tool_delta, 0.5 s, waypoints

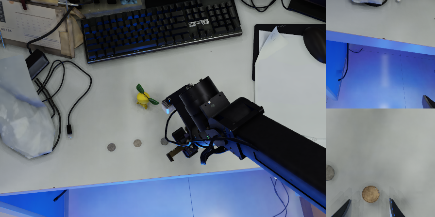R 70 701 247, -20 94 27, 81 0 59, 35. L -242 704 29, 3 58 81, 97 -21 11, 88. Camera 736, 1 91 41, 100 -1 0

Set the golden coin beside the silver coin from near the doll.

R507488426505526490510
